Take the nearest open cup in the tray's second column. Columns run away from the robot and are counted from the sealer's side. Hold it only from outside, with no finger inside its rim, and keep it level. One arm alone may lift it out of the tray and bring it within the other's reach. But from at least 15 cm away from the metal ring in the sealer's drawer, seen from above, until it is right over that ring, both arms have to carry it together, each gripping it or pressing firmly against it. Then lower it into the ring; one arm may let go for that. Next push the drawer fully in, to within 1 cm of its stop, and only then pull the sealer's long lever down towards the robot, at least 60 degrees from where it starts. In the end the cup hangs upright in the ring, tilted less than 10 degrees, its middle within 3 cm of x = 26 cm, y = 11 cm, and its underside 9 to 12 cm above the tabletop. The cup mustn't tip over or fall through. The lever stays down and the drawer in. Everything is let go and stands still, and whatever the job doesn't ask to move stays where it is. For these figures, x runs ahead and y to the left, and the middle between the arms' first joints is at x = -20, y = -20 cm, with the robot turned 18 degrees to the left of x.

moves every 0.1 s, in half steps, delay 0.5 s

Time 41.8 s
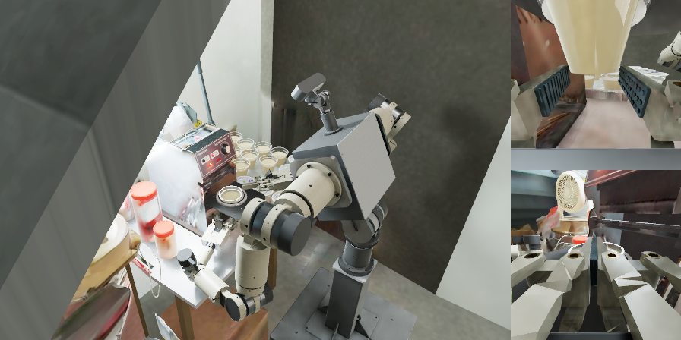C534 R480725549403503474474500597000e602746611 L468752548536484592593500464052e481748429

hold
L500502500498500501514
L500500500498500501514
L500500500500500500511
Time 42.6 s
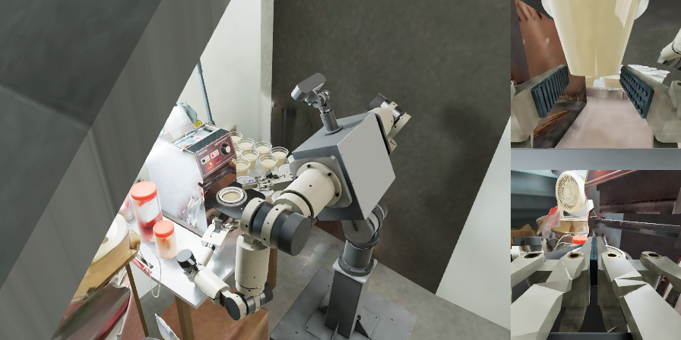C534 R480725549403503474474500597000e602746611 L468753548536485592593500464055e481748430

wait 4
R510502490502498499500e501500502
R536506467503490493500e506502505
R566514441504482488500e511504512
R587524426506476484500e513504515
R587528429506474484500e512504514
R561520452502482489500e510502510
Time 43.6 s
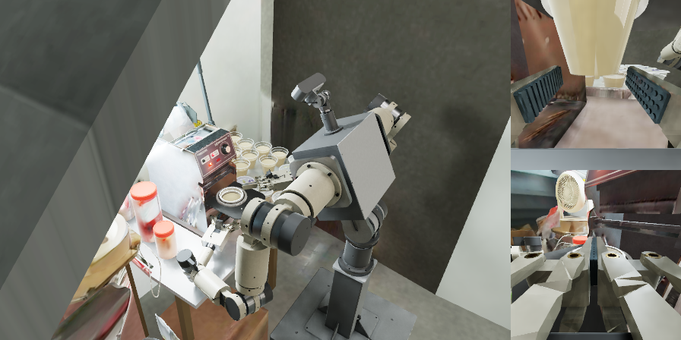C534 R481725549404503474474500597000e602746611 L468753548536485592593500464065e481748430

R524506483500492497500e503502505
R503500498
hold
hold
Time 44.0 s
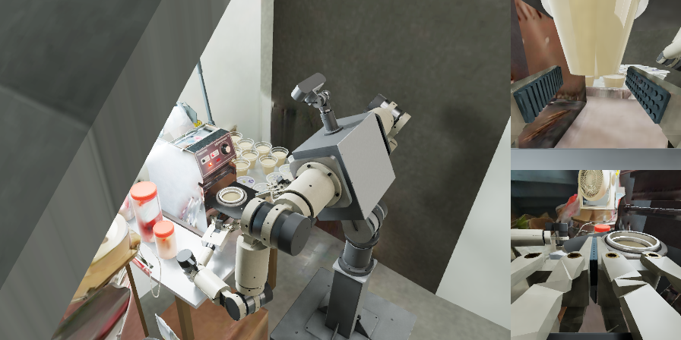C534 R496729536409514460460500592000e604746613 L468753548536485592593500464065e481748430

hold
L485500462499496498500e507496468
L459496377494490499500e518482401
L460486325491492501500e525464362
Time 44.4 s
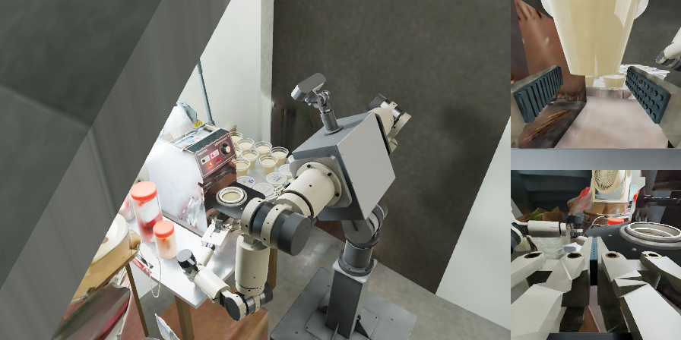C534 R501731532412517455455500589000e605747615 L468753548536485592593500464065e482747428

L483482365492498506500e517462395
L496494446495500503500e506482457
L500500490
hold
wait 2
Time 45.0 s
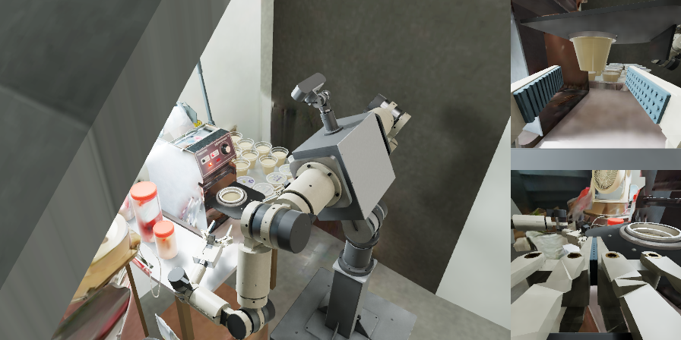C534 R501731532412517455455500589000e605747615 L461750522531488594595500469065e485744411

R498508501 L498488501498500501505
R498516504 L498476501497502502505
R498520504502502499500 L501474502497504502500
R497518502 L501478502
R495510503 L501478502497504502500
R493506505 L501476504497504502500
